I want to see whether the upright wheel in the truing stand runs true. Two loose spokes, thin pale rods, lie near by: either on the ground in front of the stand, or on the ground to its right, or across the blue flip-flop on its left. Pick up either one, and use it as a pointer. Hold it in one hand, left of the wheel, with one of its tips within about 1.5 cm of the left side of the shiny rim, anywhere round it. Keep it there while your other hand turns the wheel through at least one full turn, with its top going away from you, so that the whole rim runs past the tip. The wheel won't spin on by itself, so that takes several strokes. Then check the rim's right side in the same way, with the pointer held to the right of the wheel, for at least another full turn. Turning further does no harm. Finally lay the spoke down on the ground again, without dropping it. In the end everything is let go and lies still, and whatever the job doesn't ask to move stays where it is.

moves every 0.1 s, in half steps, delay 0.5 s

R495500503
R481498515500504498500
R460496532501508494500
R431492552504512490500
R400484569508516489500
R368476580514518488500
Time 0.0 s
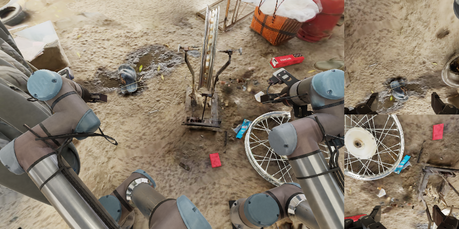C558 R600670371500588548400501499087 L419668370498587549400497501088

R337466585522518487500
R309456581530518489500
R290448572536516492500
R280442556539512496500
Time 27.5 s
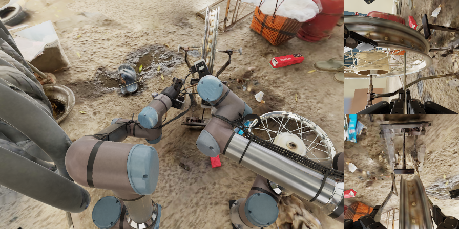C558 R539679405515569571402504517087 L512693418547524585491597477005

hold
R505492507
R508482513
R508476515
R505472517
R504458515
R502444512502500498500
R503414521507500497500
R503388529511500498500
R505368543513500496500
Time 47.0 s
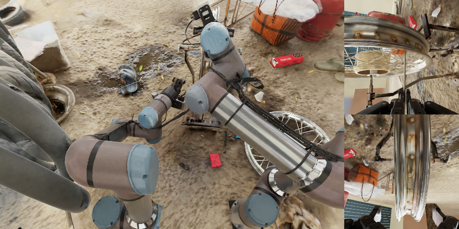C558 R539637428515553583401504516087 L512693418547524585491597477005

R514624427484504501500
R512582451490502500500
R508546473
R504522486
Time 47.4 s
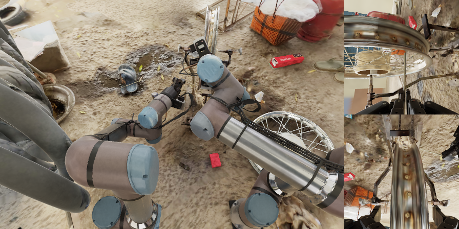C558 R538664414514564576401503516087 L512693418547524585491597477005

R503510492
R501504496
hold
hold
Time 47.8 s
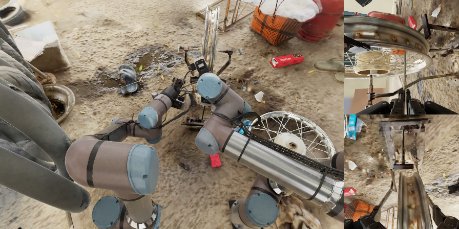C558 R539678405515569571402504517087 L512693418547524585491597477005

hold
R503492507
R508482515
R507476517
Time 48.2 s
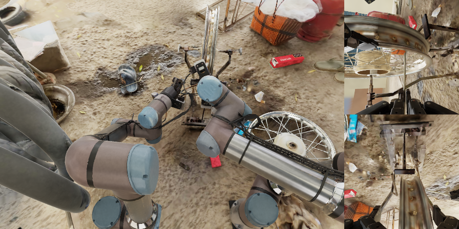C558 R539679405515569571402504517087 L512693418547524585491597477005

R507472517
R504458515
R502446512502500498500
R503414521506500499500
R503388529511500498500
R505368543512500498500
R508358554514500498500
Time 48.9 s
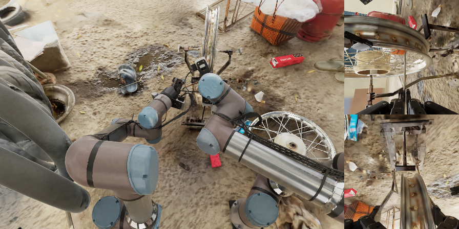C558 R540677406515569571401504517087 L512693418547524585491597477005

R509358570515500496500
R513360581515500496500
R517370598515500496500
R519378608517500497500
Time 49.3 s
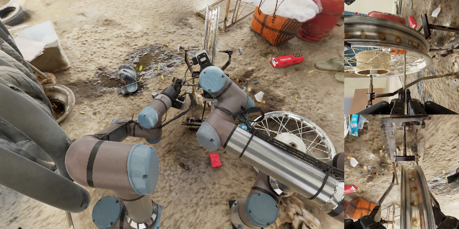C558 R540666409515567572401504517087 L512693418547524585491597477005

R521388621517500497500
R522398627517500497500
R506382590525500496500
R488364551535500494500
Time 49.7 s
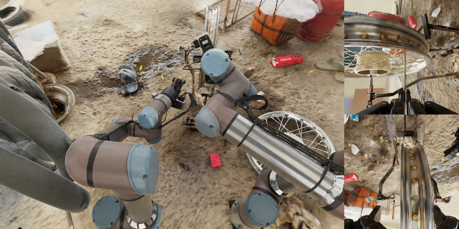C558 R541650417515563576401504516087 L512693418547524585491597477005

R484386522531500495500
R483418505525500496500
R488452500514500498500
R494476501508500499500
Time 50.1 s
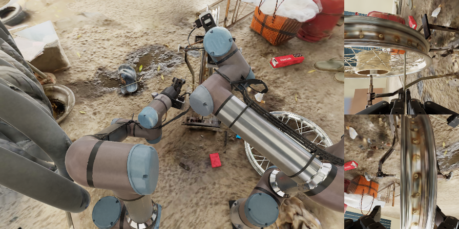C558 R542637431516557580401504516087 L512693418547524585491597477005

R498488502
R500492502
R500496502
hold
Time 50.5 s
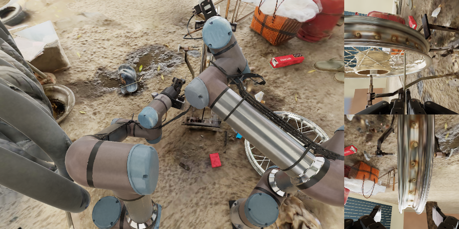C558 R541624433517547587401504517087 L512693418547524585491597477005

hold
R495522491496500499500
R484586463488498502500
R476676421473498506500
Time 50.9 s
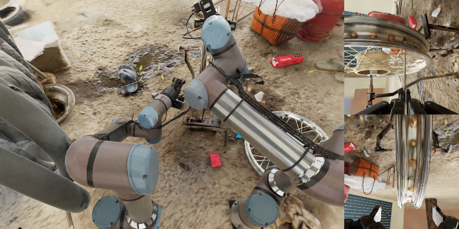C558 R540623434517545587401504517087 L512693418547524585491597477005

R477760375460498508500
R483728388467498507500
R497762364461502506500
R504692397471502503500
R514702389471504503500
R517672404475504502500
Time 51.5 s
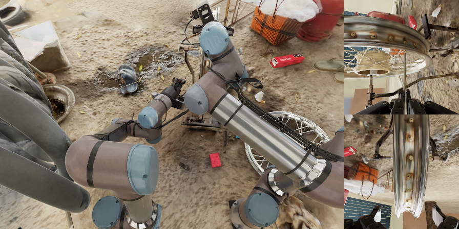C558 R538635428515551584401504516087 L512693418547524585491597477005

R516628428482504501500
R512584451488504500500
R508546473494502501500
R504522486
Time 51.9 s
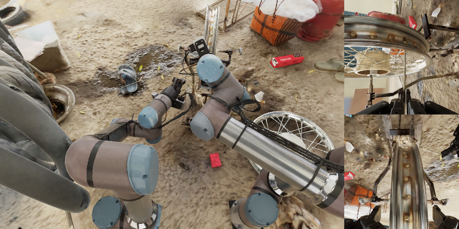C558 R537663414514563576401504515087 L512693418547524585491597477005

R503510494
R501504496
R500502498
hold
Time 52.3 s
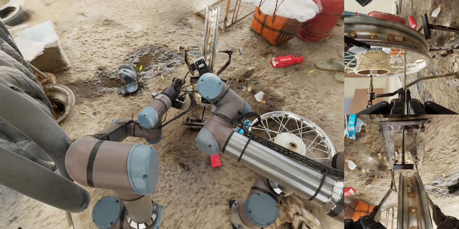C558 R539678405515569571401504517087 L512693418547524585491597477005

hold
R503490509
R506480515
R507476517
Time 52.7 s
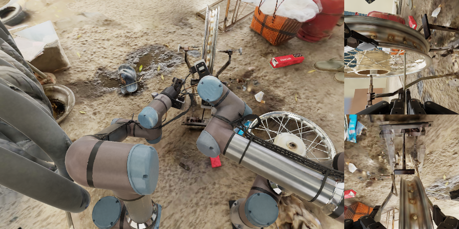C558 R539679405515569571401504517087 L512693418547524585491597477005

R507472517
R506458515
R502446512502500498500
R503414521507500497500
R503388529511500498500
R505370543513500496500
R508358554515500496500
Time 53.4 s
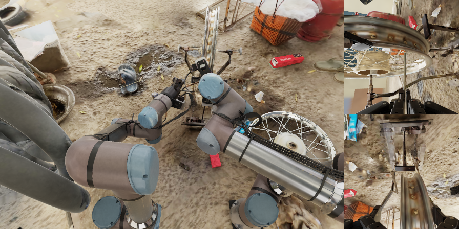C558 R540677406515569571401504517087 L512693418547524585491597477005

R509358568515500496500
R513362581515500496500
R515370596515500496500
R519380608515500496500
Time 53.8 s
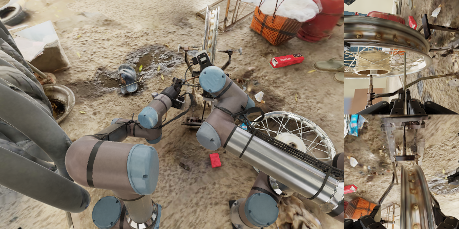C558 R540666409515567573401504516087 L512693418547524585491597477005

R521388621514500498500
R522398627514500498500
R506382590525500496500
R488364551535500494500
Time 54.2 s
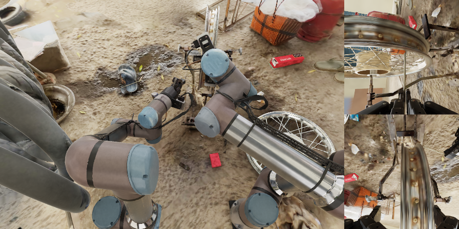C558 R541650417515563576401504516087 L512693418547524585491597477005

R484388522533500493500
R483418505525500496500
R488454500515500496500
R494476499508500499500
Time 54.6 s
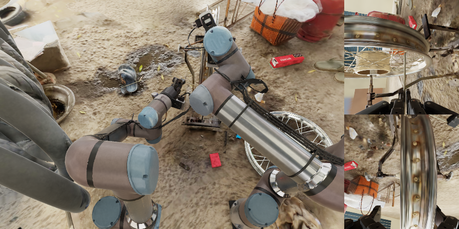C558 R542637431515558580401504516087 L512693418547524585491597477005

R498488500
R500492500
R500496500
hold
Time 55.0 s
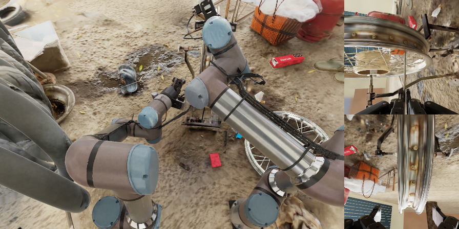C558 R541624434517547587401504517087 L512693418547524585491597477005

hold
hold
L496500473498494500495
L484498410498480500495
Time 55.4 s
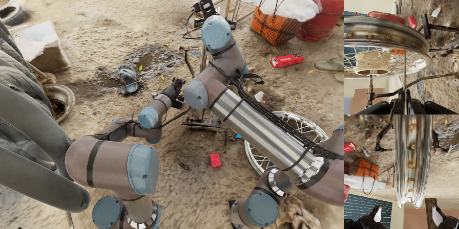C558 R540623434517545588401504517087 L512693418547524585491597477005

L466500347498466500495
L458500329498462500495
L463500361500470500495
L472502406500480500495
L482502447500488500495
L490500472
L496500487
